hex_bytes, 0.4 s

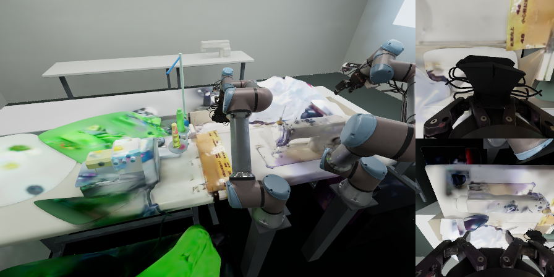R 750 477 1037, -10 88 46, -97 0 -23, 87. L 117 753 1391, -5 97 25, -98 0 -21, 61. Camera 1048, 0 61 79, 100 0 0

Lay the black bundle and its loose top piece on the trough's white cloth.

80080080080080080000F8327BEBFB800800800C3D
